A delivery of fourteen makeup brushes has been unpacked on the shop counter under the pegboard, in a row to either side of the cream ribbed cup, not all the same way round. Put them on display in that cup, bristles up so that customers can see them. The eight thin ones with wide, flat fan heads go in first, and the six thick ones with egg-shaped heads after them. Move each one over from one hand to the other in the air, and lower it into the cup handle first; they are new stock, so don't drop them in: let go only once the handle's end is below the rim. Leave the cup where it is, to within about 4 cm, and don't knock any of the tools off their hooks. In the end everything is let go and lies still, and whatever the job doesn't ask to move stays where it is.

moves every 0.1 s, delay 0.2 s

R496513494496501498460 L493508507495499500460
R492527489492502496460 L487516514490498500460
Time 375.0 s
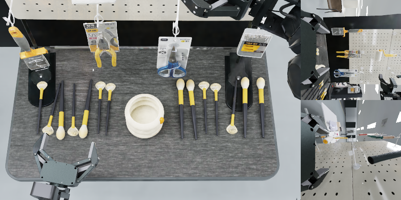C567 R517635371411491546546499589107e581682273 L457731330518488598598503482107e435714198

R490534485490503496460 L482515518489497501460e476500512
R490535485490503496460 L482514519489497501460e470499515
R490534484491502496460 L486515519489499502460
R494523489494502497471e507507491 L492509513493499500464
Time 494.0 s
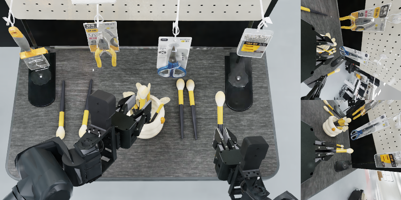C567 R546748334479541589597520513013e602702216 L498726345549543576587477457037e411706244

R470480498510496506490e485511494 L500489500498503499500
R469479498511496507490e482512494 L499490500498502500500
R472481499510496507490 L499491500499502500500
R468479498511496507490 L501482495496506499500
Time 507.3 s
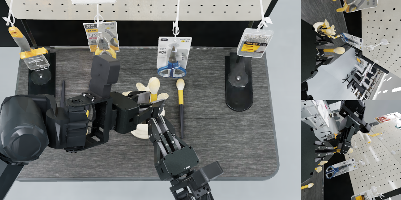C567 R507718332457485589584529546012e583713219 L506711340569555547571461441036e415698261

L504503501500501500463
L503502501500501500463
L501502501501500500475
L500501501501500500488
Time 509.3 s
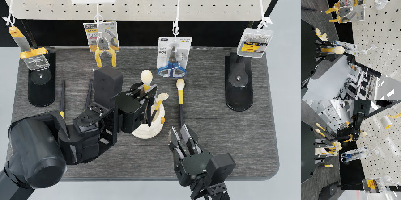C567 R521737333466523591593525528023e594708219 L503711348554541573584482448013e414703253

R513523523486505491500 L497505506510493502490
R513525524485505490500 L498509507510493502490
R509526525486505491500 L498523505504495501490
R506524526488505492500 L501535502498497499490
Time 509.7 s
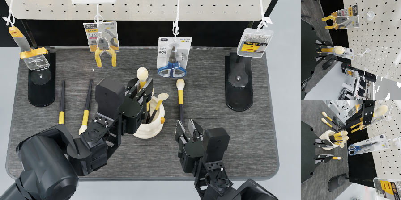C567 R527750341478550584597516516023e592707229 L500713352542529586590494458013e416706248

R503519520491504494500 L500530502497498499490
R501520520491503495500 L501527501496500499490
R499527520490503494500 L501526502496500499490
R498526521490503494500 L500528502496500499490
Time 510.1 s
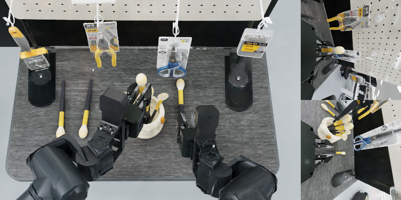C567 R528758348486562578599510509023e585707239 L500723353541531586591492460013e417708246

R498515514494502497500 L502518500497500499490
R499511512496502498500 L501514500497500499490
R499515510495502497500 L502512500
R497514510495501497500 L501513500498500499490
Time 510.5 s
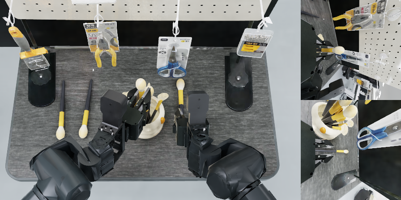C567 R528766354492570571600505505023e578706248 L500731354541535584591489460013e419709245

R498510509496501498500 L501511500
R499508507497501498500 L502508500498501499490
R499507505498501498500 L502507500
R498507504498501499500 L502506500
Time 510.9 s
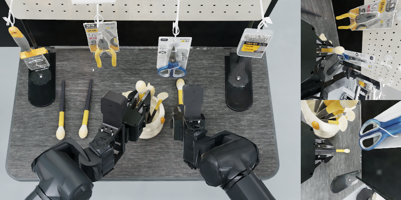C567 R527771358496574567600502503023e573705252 L499736354541536584591488460013e420709245

R499507504497501499500 L502505501
R499506505e496493512 L502505500499500499490
R499505505498500499500e497492512 L502505500
R502504503 L502502500
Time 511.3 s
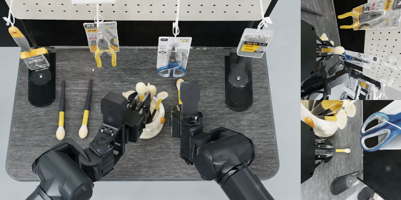C567 R526773359497576565600502502023e570704255 L499738355541537583591487460013e420709245

R501501501
hold
hold
hold
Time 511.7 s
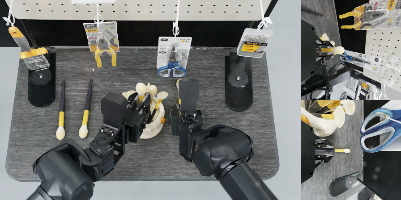C567 R526774360498577564600500502023e569703258 L500739355542537583591486460013e421709245

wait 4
R500504500
R500507500
R500508500
R499507500
R499507500
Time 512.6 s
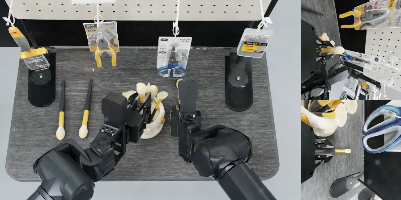C567 R526776360498577564600500502023e569703258 L500739355542537583591486460013e421709245

R499508500
R500506500e501496505
R500502500500500499477e503495505 L500500500499500500525
R503500501500499498477 L500500500499500500525
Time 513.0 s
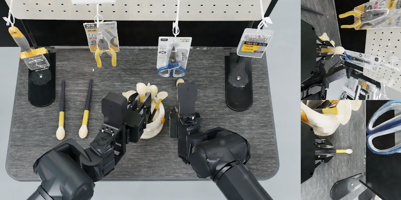C567 R525779360497577564600501502023e568702258 L500739355542537583591486460013e421709245

R502500501500500500486 L499499501500499500521
R503501500500500500488 L498499501501499500506
R503500501500500500488
R502500500500500500488
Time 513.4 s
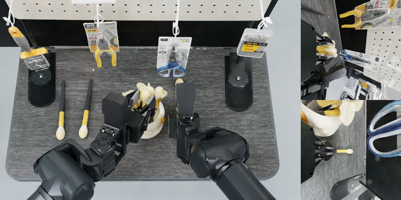C567 R526779360498577564600500503013e568702259 L500739355542537583591486461036e421710245

hold
hold
R500487492 L497494495
R500475484501500501490 L495488491
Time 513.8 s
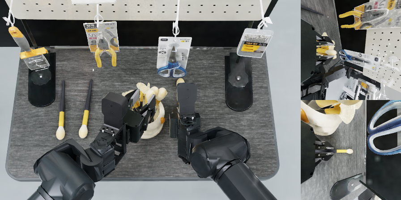C567 R526779360498577564600500503013e570702258 L500739354542537583591486461036e420709244

R500480488 L496489493
R502484483504499502490 L497490493499501500500
R502480476506498503490 L497488491
R503478470507498505490 L496483491499501500500
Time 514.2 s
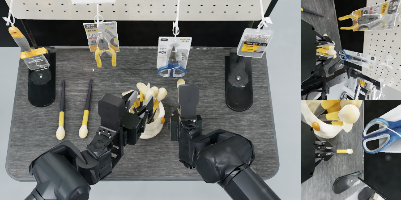C567 R526770355497575566600501503013e577703253 L498735351542538582591486460036e418709243

R503487480504499503490 L498490493
R502487480505498503490 L499490495499502499500
R500478477508497505490 L501490493497503499500
R501476471509497506490 L500485494497504499500
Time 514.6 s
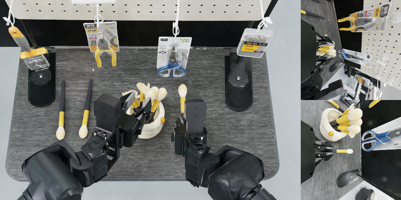C567 R526763346491568573600506506013e586705243 L497731348544540581590485459036e414708243

R501486479506498504490 L500487497
R497484483508497505490 L500486498498503499500
R493474483512496507490 L503485494495505499500
R493480483509497506490 L501484498497504499500
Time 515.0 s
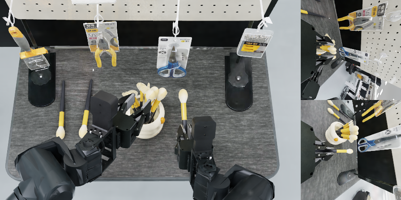C567 R526754338484558580599512511013e594705234 L498727345548543576587481455036e412706244

R489481487510496507490 L501482498497504498500
R485474493515495509490 L503482494495506498500
R482473493516495509490 L502478495495506498500
R481475493515495509490 L501479496495506499500
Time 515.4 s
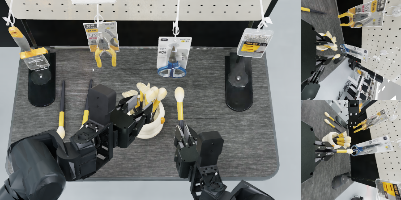C567 R522742335474539588596520520012e597705228 L499721342555548569583476450036e411704247

R480474494515495510490 L502479496495506499500
R481475495516495510490 L502477496495506498500
R481475496516495510490 L502478495494507498500
R481475496515495510490 L502479495494507498500
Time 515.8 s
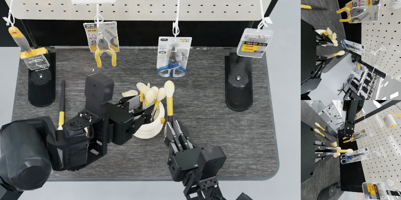C567 R514728333462508592590527534012e594707224 L501713338563553556577468444036e410700253

R482476496514496509490 L502479497495506498500
R484479497513496508490 L502480497495505498500
R490489498507498505490 L501487499498503499500
R496498500 L500494502
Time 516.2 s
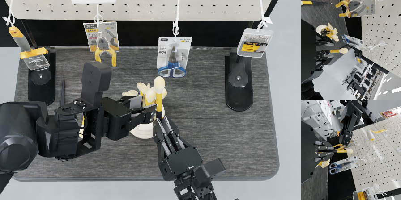C567 R508719332457487589584529545012e589710224 L502707335569556546571462441036e410698258

hold
hold
hold
hold
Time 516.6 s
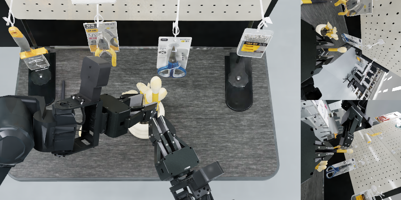C567 R507719332457485589584530545012e586711224 L502706336569555546571462440036e411697260

L505505504
L509510507
L512510506
L510508505
L508506504
L506506503
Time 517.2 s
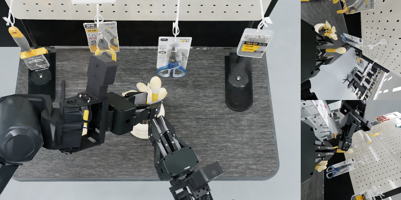C567 R507719332457485589584530545012e586711224 L505709338569555546571462440036e413697261

L506505503
L506505503
L506504503
L505503502500500500463
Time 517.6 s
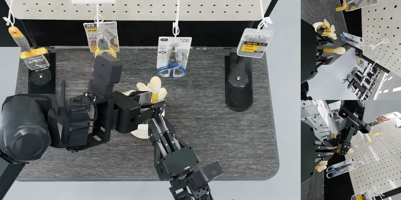C567 R507719332457485589584530545012e586711224 L507711340569556546571462440036e414698261

L503501501500500500463
L502500500500500500475
L501500500500500500488
L501500500500500500488
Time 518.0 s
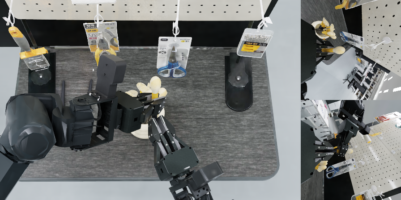C567 R507719332457485589584530545012e586711224 L508712340569556546571462440013e415698262

L501500500500500500488
R501500498500499500519
R502501496500499500519
R512502486500500500516 L499500502502499500490
R521505478500500499505 L497499504504497501490
R518505476503499492500 L495499503507496501490
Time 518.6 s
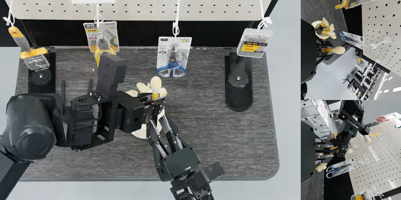C567 R509718328457484589584530546030e590710222 L508711341568555549572464440013e415698261

R512501478507499487500 L494499504509496502490
R503497485509499485500 L494500504510495502490
R497498489509498484500 L495499505510495502490
R494496492510498484500 L494500503510495502490
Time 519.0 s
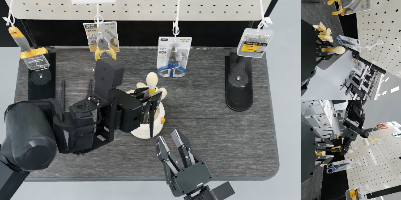C567 R513719321453484587586512549030e596707219 L505710344564549559576472441013e413699258

R495494493510498483500 L493499504511495502490
R494494493510498483500 L494500504510495502490
R495493492511498484500 L495500504510495503490
R495495492510498484500 L494500505510495503490
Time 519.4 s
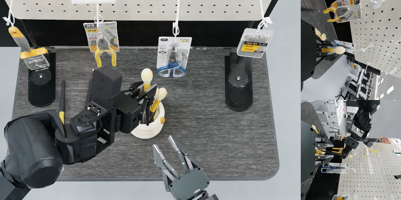C567 R509717317446484583584481551030e601703220 L502709348556539573582485445013e412702253

R495495493510498484500 L494501504510495502490
R494494493510498484500 L495515505508495502490
R494494492510499484500e508494499 L497529505504496503490
R494493492510498484500e507494498 L499540503499498502490
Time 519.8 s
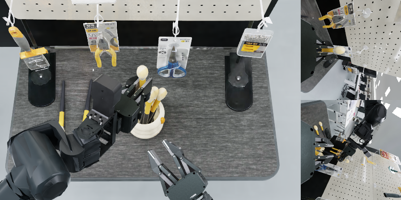C567 R507715315441485579576457549030e604701221 L500709351549530582586495450013e411703250

R495494492510498484500 L501539502496499501490
R498496496506499491500 L500527501496500501490
R497497496505499492500 L501522501497500501490
R496498495506499490500 L500523502497500501490
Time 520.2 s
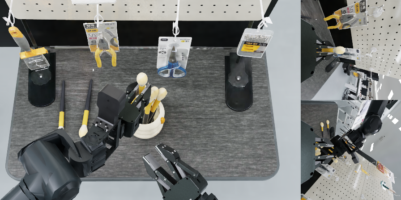C567 R505713312436488576563436543030e607698221 L500723353547534582587496452013e414705248

R497496495506499490500 L501525501496500501490
R498498497503499494500 L500515501
R499498497503499496500 L501511500
R498499497503499495500 L501511500499501500490
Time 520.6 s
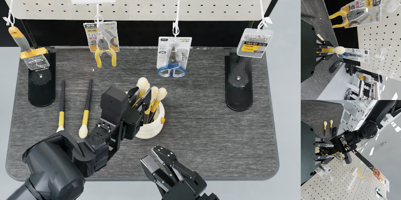C567 R503712310434490575556427540030e608697221 L500730353546537581588495452013e415706248

R498499497503500495500 L501514499
R499498498502500496500 L500511500498500500490
R499499498502499496500 L500509500
R499499498502499496500 L501509500
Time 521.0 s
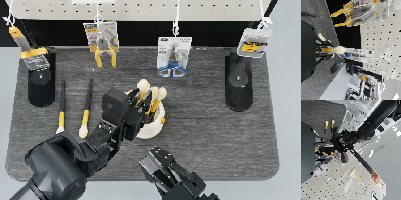C567 R503712309433492574551422537030e609697222 L500734354547538580587495452013e416706248

R499499499502500497500 L500509500498500500490
R499499498502500497500 L501509499
L500505500
hold
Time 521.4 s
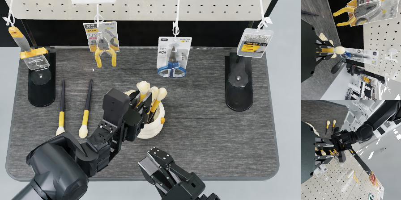C567 R502711309432492573547419535030e609696222 L500737354546540579587494452013e417707248

hold
hold
hold
L500500500500500500525
L500500500500500500525
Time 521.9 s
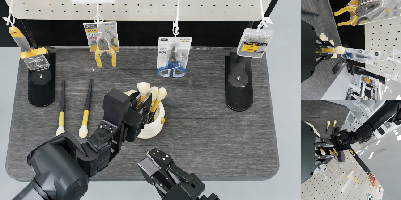C567 R502711308432493573546418535030e609696222 L500738354547540579587493452013e417707248

L500500500500500500521
L500500500500500500506
hold
hold
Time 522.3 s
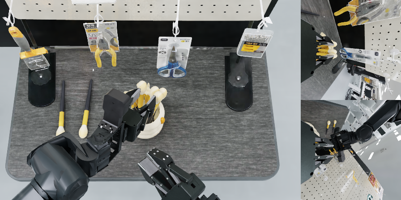C567 R502711308432493573546418535030e609696222 L500738354547540579587493452037e417707248

hold
hold
L495489491
L489478483
L477481482499497501500
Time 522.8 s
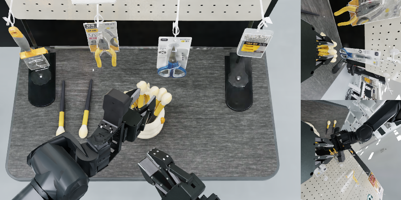C567 R502711308432493573546418535030e609696222 L500736353547540579587493452037e415706247

L469489483497495502500
L466494483497494502500
L477495490498496501500
R499500502 L477501491497496501500
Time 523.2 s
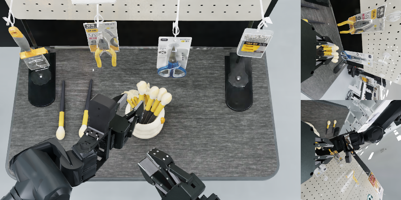C567 R502711308432493573546418535030e609696222 L489730346541543581590494457037e408704243

R498499503 L469503490497493502500
R497500504 L462504489496492503500
R497500503 L475504491497495502500
R496500505 L475509498497495502487
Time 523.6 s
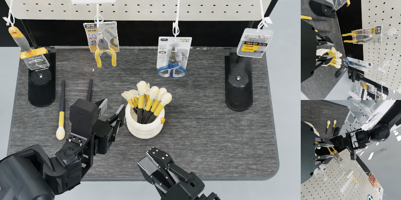C567 R501711309432493573546418535030e609697222 L477730342533547582594495466037e402702237

R495500506 L472516501496493502487
R494500507 L465520504496491503491e498501490
R496500504 L478514502497495502500
R495500505 L487519508498496501500
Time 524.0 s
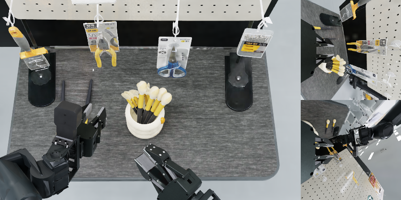C567 R500711311432493573546418535030e607698224 L467735343525551582596496474025e400702235

R494500508 L491525516498496501500
R492499509 L490531520497495501500
R494499507 L494519514498497501500
R494500506 L496520515498497501500
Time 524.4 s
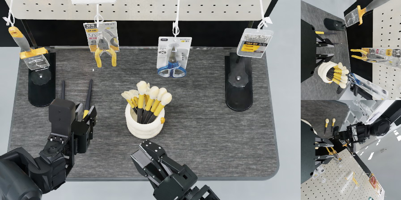C567 R498711314432493573546418535030e605699225 L462744349519554582598497480024e403704236

R494500507 L496524519498497501500
R493500508 L496530522498497501500
R495500506 L497520516
R496500505 L497520515498497501500
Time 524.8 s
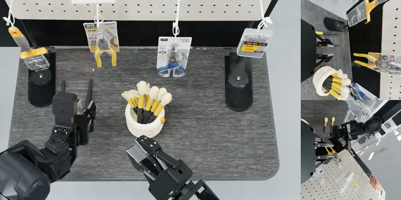C567 R495710316432493573546418535030e603701227 L460753356515556581599498484024e408706240

R495500505 L495524519498496501500
R495500506 L496528521498496501500
R496500504 L497520516
R498500503 L498516513499498500500
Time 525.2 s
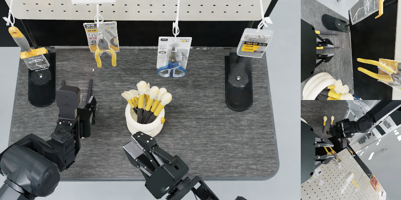C567 R493710318432493573546418535030e601702229 L459763363510558581599499488024e415707246

R498500502 L497515512
R498500502 L498515510499498501500
R498500502 L498512509
R499501502 L499508508
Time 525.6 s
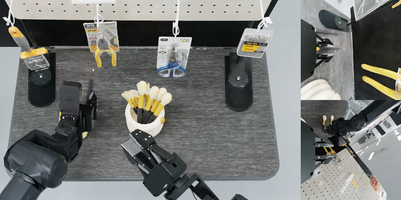C567 R493710319432493573546418535030e600702229 L458770368508559580600499491024e420707251

L498507506499499500500
L499506505
R499500501 L499506505
L499506505500499501500
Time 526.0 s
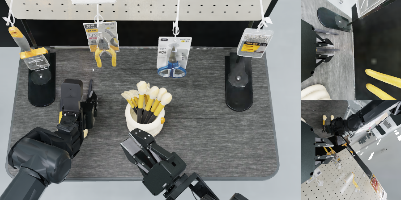C567 R493710319432493573546418535030e600702230 L457772370507560580600499492024e423707253

R499500501 L499506504
L500503503
L499502501
hold
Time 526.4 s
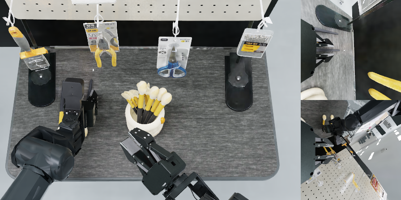C567 R492710319432493573546418535030e600703230 L457774372506560580600500493024e425706255

hold
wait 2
L500503500499500500500
L500506500
L501507500
